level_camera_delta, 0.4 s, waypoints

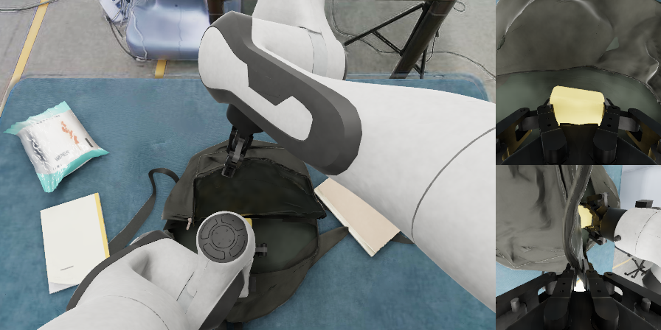R -41 600 253, -31 86 -41, -11 -46 -88, 8. L -37 803 124, 1 100 9, -100 1 1, 54. Camera 847, -1 92 39, 100 1 0

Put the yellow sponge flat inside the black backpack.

R500500500500500500492 L501518498506499501467
